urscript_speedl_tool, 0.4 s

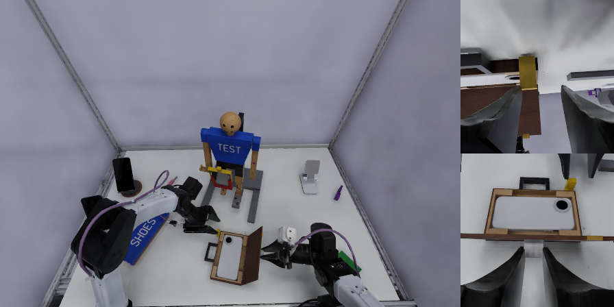R 109 732 251, -96 22 20, 20 -2 98, 20. L -63 788 372, 44 89 -4, 17 -4 98, 41. Camera 836, 0 72 69, 100 0 0

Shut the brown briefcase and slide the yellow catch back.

speedl(in_tool([0.000, 0.000, 0.000, 0.00, 0.00, 0.00]), a=5) # right
rq_move(217) # right
speedl(in_tool([0.002, 0.003, 0.000, 0.00, 0.01, 0.00]), a=5) # left
rq_move(155) # left
